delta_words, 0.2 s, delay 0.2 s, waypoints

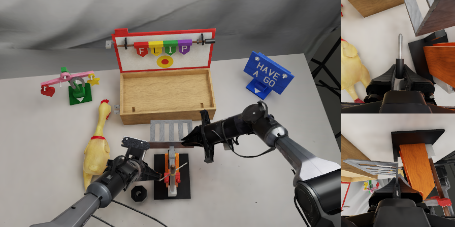R 49 763 266, -80 60 -8, 1 -12 -99, 4. L -102 838 204, 8 95 29, 96 0 -27, 17. Camera 899, 0 90 43, 100 0 0

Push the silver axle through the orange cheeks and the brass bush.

R down 12 tipaway 0 close 4 L left 40 up 40 near 10 tipaway 10 cw 3 tipright 3 close 17
